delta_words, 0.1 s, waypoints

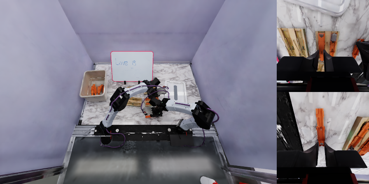R 158 934 299, -24 97 -4, -15 1 99, 22. L 126 907 456, 42 91 5, 12 0 -99, 18. Camera 957, 0 87 49, 100 0 0

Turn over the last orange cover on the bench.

R left 2 up 39 away 2 tipaway 0 close 22 L left 10 down 23 near 5 tipleft 1 close 18
